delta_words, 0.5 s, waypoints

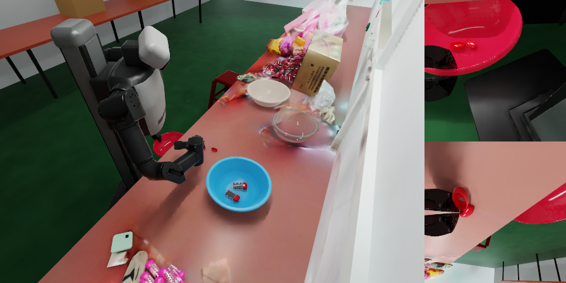R -97 1017 1056, -3 56 83, -3 -83 56, 0. L -376 1104 1125, 46 85 -25, -74 52 42, 7. Camera 1030, 0 70 71, 100 0 0

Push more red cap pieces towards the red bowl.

R left 100 away 9 tipaway 0 L left 7 near 5 tipleft 1 close 7
